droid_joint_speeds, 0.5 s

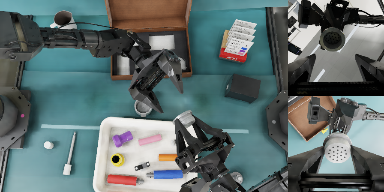R joints 39 11 30 -78 89 -13, -41 -96 204, 85 51 -14, -35 75 56, 43. L joints 24 34 4 -101 87 -12, 15 -58 204, -83 -54 11, 48 -61 63, 69. Camera -159 -11 792, 30 3 -95, 2 -100 -2

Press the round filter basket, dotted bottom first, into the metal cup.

[0.00, 0.00, 0.00, 0.00, 0.00, 0.00, 1.00, 0.00, 0.00, 0.00, 0.00, 0.00, 0.00, 0.00]
